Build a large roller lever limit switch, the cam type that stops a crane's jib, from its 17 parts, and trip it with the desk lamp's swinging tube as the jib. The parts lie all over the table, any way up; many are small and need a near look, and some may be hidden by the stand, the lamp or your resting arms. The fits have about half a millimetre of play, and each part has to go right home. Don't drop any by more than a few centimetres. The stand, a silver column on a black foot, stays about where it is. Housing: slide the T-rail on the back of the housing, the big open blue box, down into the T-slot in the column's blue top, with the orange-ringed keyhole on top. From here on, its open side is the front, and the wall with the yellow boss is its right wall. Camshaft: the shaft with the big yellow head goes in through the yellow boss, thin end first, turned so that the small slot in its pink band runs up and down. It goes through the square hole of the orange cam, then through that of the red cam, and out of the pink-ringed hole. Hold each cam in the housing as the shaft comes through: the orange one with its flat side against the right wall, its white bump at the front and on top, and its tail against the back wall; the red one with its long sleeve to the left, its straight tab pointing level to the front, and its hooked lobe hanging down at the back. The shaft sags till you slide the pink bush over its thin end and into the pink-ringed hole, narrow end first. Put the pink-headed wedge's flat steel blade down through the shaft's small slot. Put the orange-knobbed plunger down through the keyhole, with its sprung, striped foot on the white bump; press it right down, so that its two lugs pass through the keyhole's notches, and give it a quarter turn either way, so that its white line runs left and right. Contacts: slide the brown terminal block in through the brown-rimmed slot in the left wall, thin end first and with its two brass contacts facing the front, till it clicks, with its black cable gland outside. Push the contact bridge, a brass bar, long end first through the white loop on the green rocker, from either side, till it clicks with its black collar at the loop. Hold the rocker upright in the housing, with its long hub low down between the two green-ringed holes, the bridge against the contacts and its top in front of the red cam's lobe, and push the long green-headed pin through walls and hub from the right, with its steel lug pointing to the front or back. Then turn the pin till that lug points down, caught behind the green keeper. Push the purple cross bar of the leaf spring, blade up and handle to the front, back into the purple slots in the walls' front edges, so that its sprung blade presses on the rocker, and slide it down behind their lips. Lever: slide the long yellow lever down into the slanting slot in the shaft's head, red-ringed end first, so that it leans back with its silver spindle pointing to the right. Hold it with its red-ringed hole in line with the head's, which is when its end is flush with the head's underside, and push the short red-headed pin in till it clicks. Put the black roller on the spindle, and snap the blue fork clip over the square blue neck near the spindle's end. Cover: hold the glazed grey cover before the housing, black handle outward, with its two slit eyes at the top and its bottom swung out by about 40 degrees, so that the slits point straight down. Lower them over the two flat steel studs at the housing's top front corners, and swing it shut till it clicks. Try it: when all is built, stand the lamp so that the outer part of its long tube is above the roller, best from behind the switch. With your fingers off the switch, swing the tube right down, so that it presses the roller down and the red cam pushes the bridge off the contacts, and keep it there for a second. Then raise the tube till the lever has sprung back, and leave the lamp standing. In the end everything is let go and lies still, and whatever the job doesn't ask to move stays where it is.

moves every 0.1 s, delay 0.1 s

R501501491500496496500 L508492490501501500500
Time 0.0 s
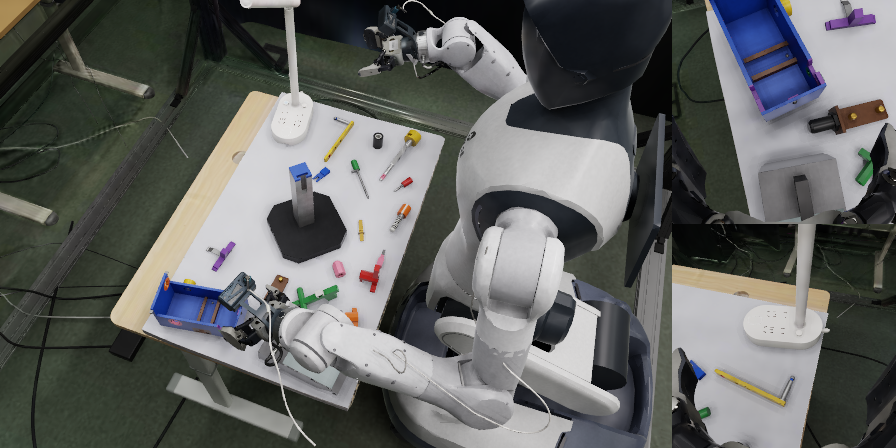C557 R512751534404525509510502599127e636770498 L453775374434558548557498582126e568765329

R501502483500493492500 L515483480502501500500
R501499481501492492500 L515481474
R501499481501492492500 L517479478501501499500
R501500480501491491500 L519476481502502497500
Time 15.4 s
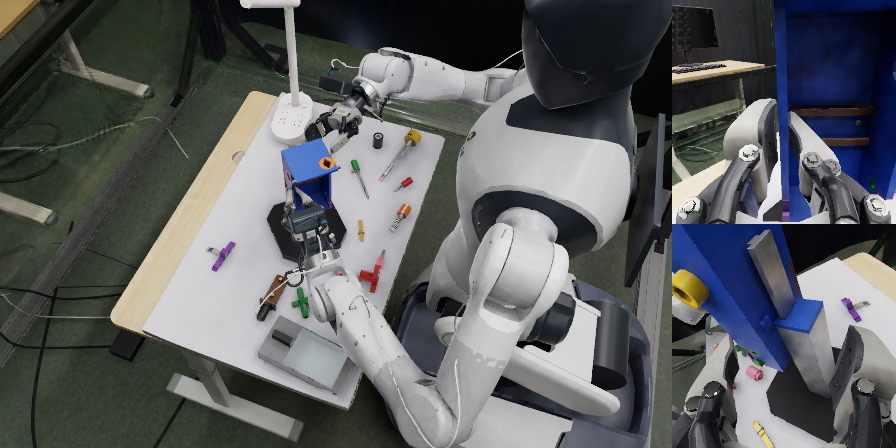C557 R491749459440513421426529561070e604763515 L477748432462466586591500540006e544750314

L500504501
L499504501
L499502501
L500501501
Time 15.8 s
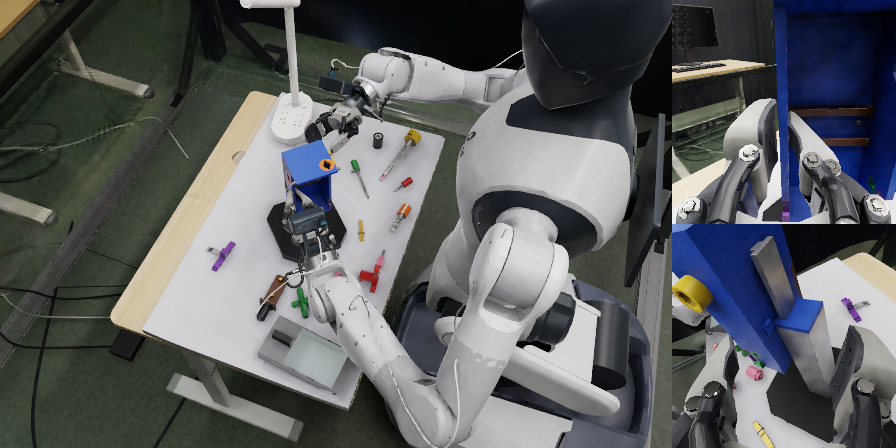C557 R491749459440513421426529561070e604763515 L477749432462466586591500540006e544750315

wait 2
L500506501
L500511500
L500516500
L500515500
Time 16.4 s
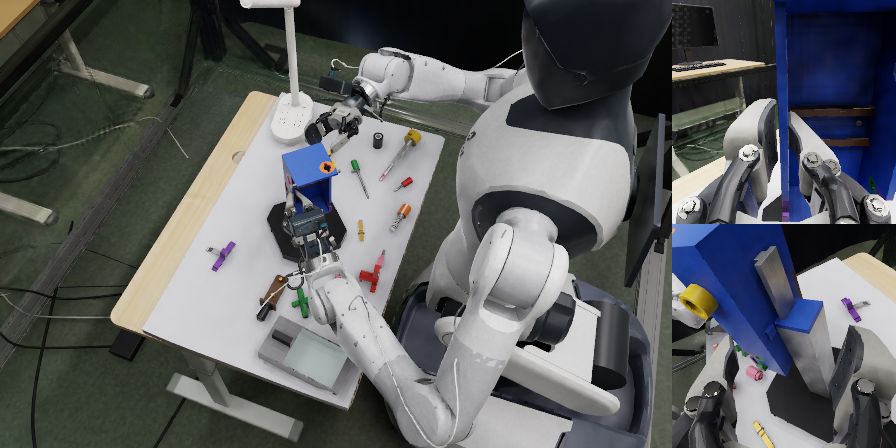C557 R491749459440513421426529561070e604763515 L477751432462465586591500540006e544751315

L500515500
L500514500
L499510500
L499509501
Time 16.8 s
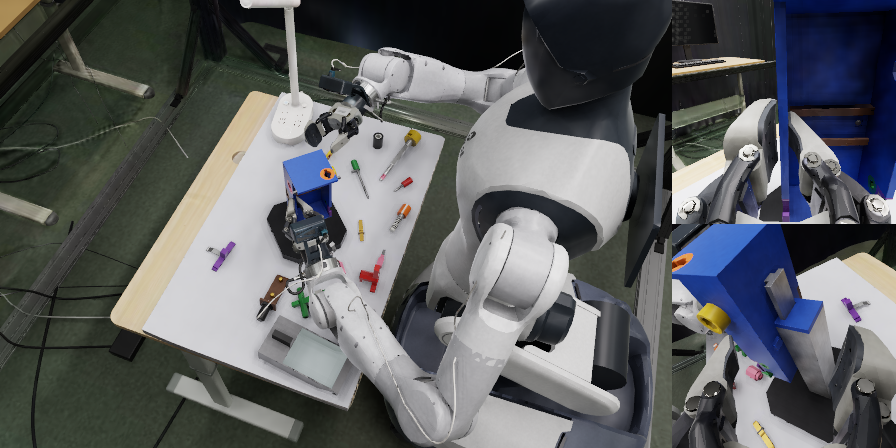C557 R491749459440513421426529561070e604763515 L478756432462466586591500540006e545752317

L499508500
L500508500
L500505500
L499504500
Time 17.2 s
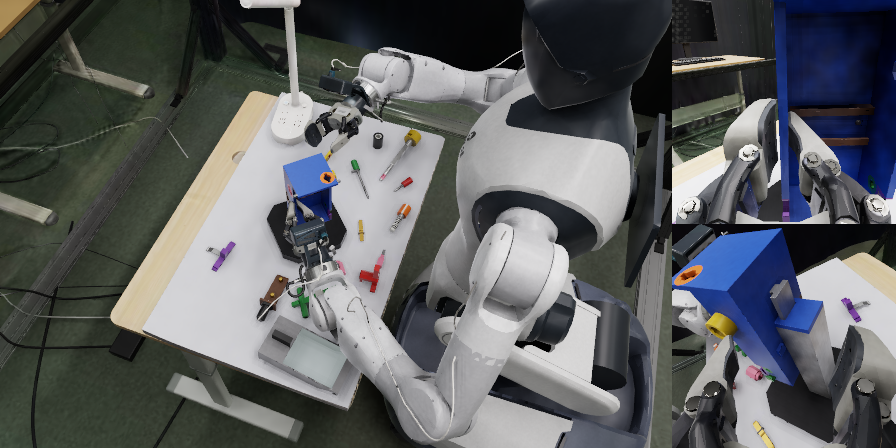C557 R491749459440513421426529561070e604763515 L478760432462466586591500540006e545753318

L499504500
L499505501
L499504501
L500503500
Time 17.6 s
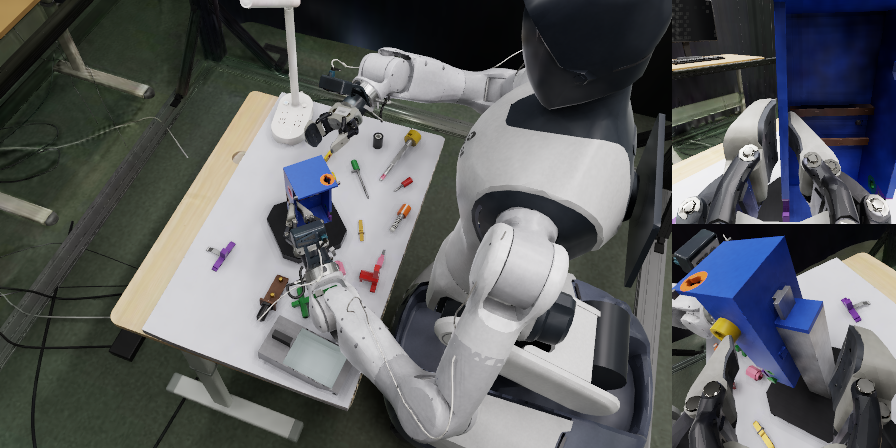C557 R491749459440513421426529561070e604763515 L478761432462466586591500540006e545754318

L500504500
L500503500
hold
hold
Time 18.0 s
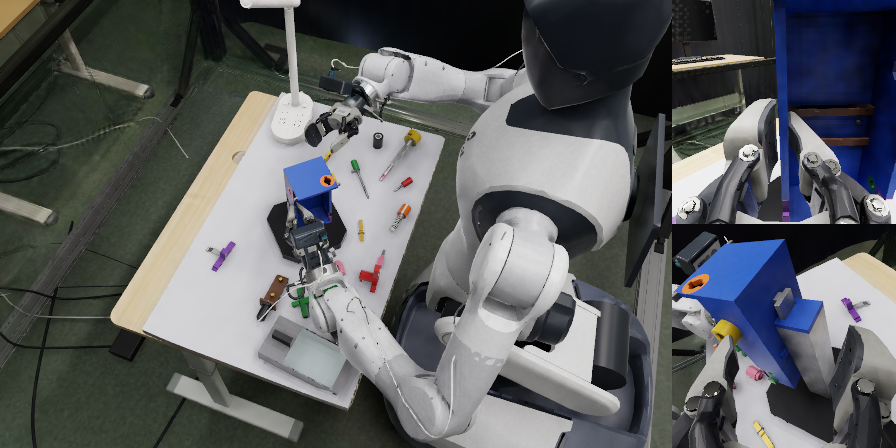C557 R491749459440513421426529561070e604763515 L478762432462465586591500540006e545754319

hold
L499501501500500500514
L499501500500500500514
L500501500500500500512
hold
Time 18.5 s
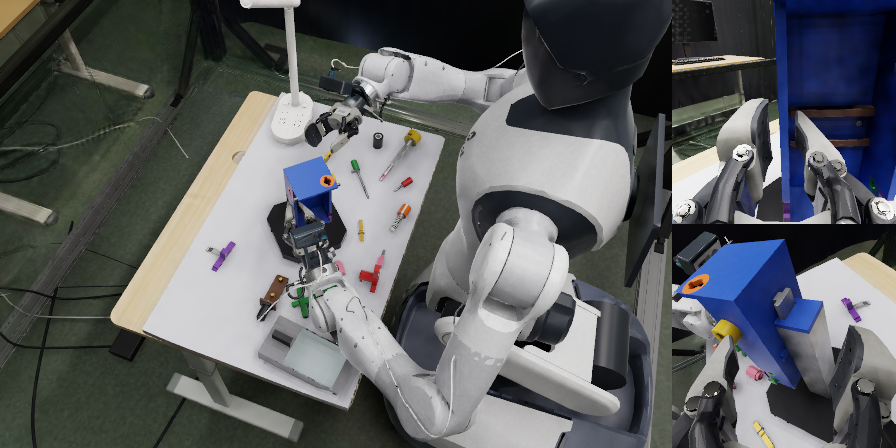C557 R491749459440513421426529561070e604763515 L477762432462465586591500540017e545754319

hold
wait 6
L503503494
L505505488
L506507484
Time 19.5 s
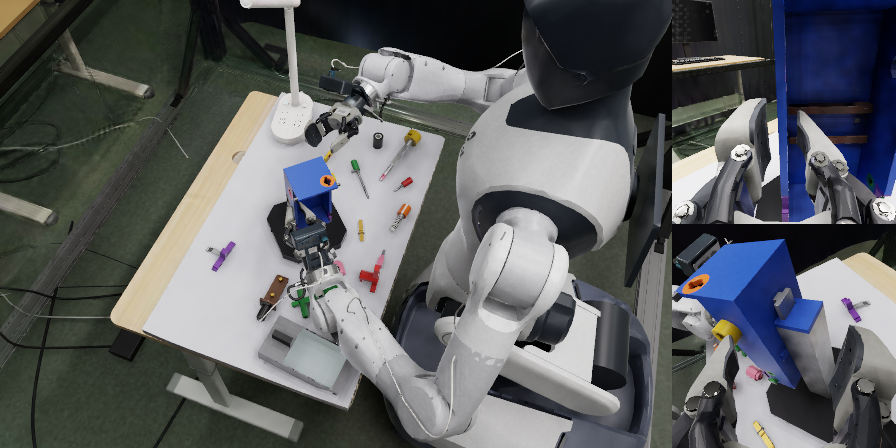C557 R491749459440513421426529561070e604763515 L478762431462465586591500540019e545754318

L506506484
L508510488492501497522
L510514491484501494522
L511513492482501494515
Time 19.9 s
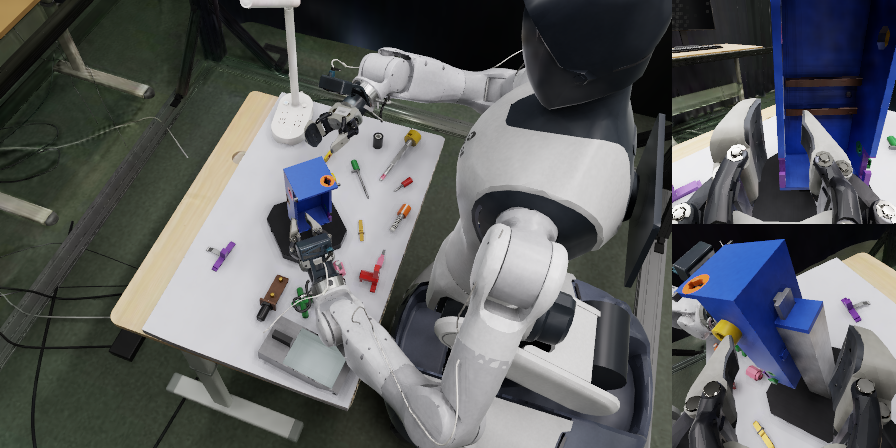C557 R491749459440513421426529561070e604763515 L482768426461477589592500540037e547749311

L513513492483502494500
L513514493483502494500
L512514493482501494500
L512513493482501494500
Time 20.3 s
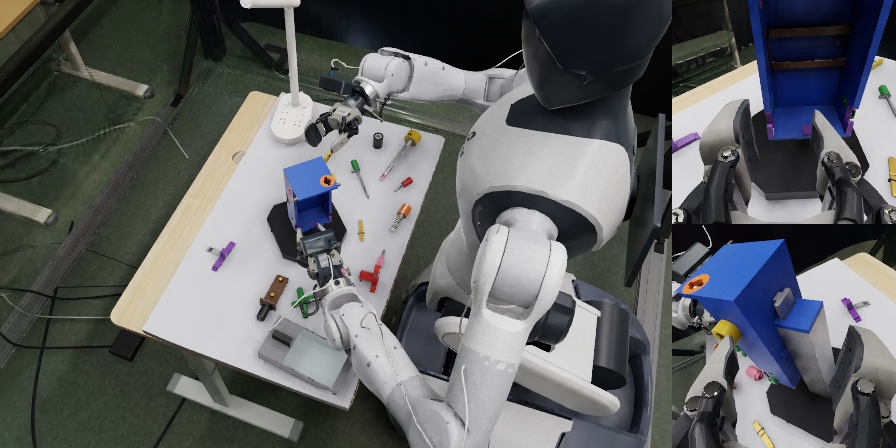C557 R491749459440513421426529561070e604763515 L486775423462504592592501538040e547740303

L512513493482502494500
L512513493483502494500
L511512493483502494500
L511512493482502494500
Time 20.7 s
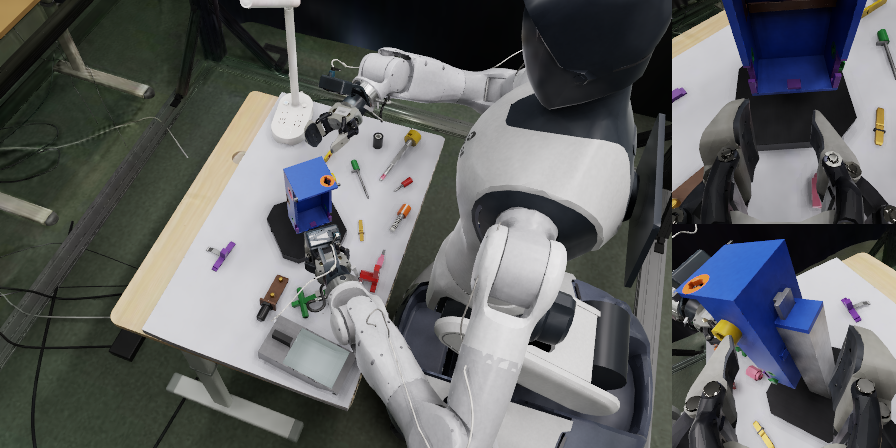C557 R491749459440513421426529561070e604763515 L492782420466532588593502535040e546733299

L511512494482502494500
L512512494483502494500e497497500
L512513494483502494500e496502503
L511512495483501494500
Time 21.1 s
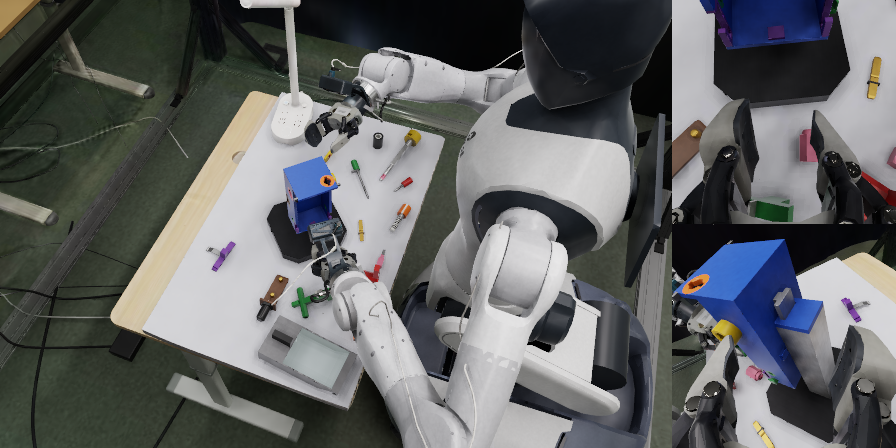C557 R491749459440513421426529561070e604763515 L496789417471555579594502533040e544730298

L511511496483501494500
L511510497485502494500
L509508498488502495500
L506507498490501497500
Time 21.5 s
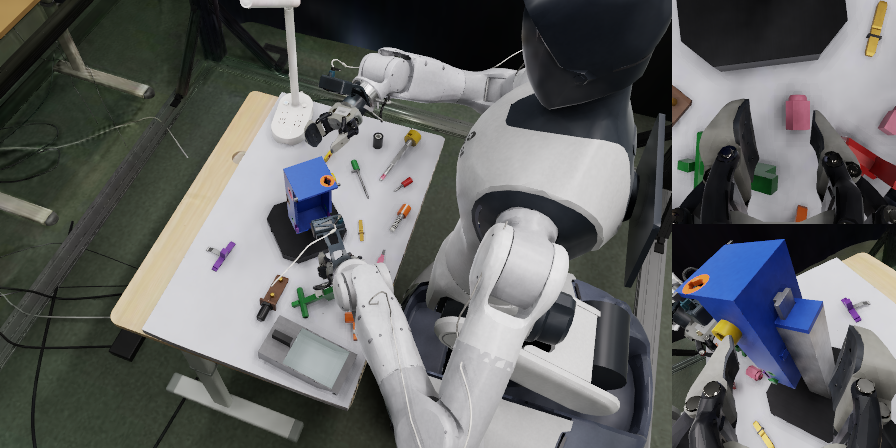C557 R491749459440513421426529561070e604763515 L501795414479576562595501531040e541733301

L504503500495500498500
L503502500496501498500
L504504498494501498500
L503504499494501498500
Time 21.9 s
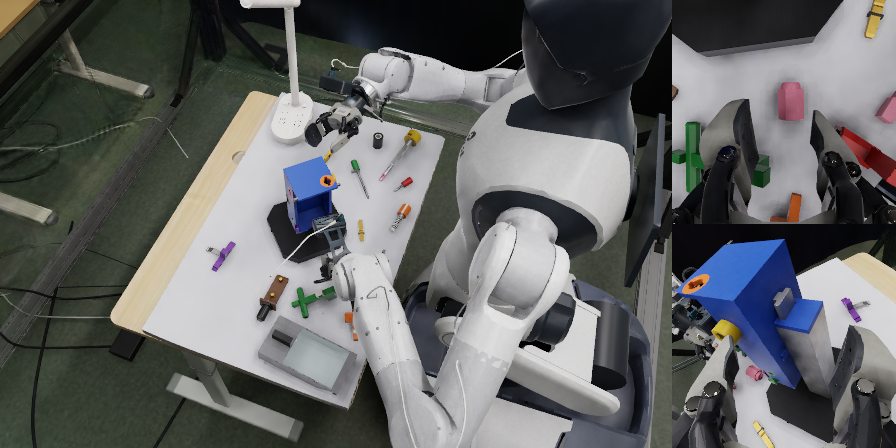C557 R491749459440513421426529561070e604763515 L502797413482581556595500530040e539735304

L503504499495500498500
L503504499495500498500
L504504499494500498500
L502502500497500499500
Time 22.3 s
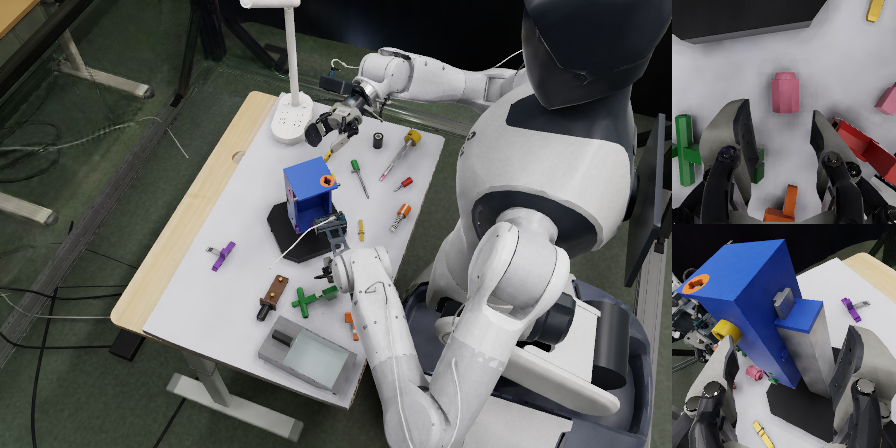C557 R491749459440513421426529561070e604763515 L504799412485586549595500530040e537737306

hold
hold
hold
hold
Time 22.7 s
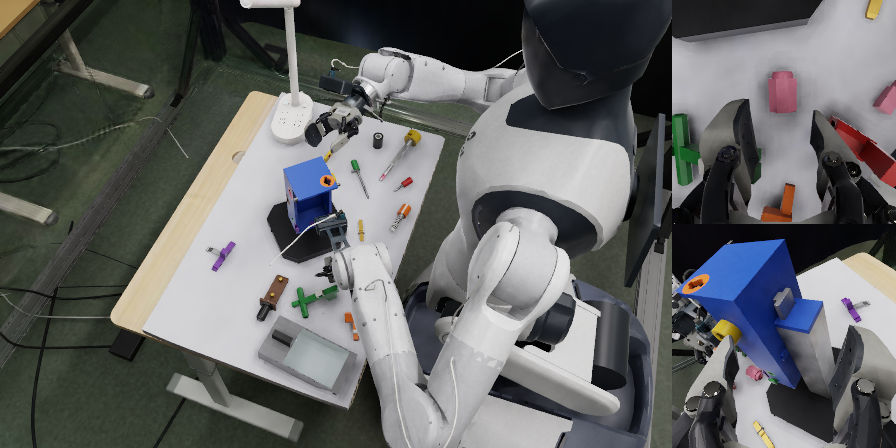C557 R491749459440513421426529561070e604763515 L504799412485587548595500530040e536738307

L498508503
L497516507
L498518510
L498517511
L498513509
